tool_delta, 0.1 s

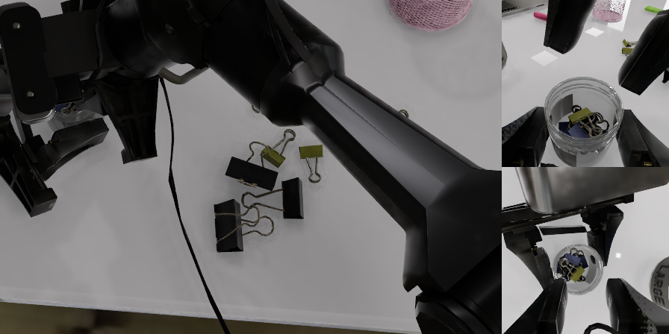R -90 765 349, -41 89 18, -23 -30 93, 30. L -109 825 348, 78 41 47, 52 -2 -85, 49. Camera 853, 5 94 33, 100 -5 0

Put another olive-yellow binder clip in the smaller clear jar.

R503504498497501500501 L500500500500500500494
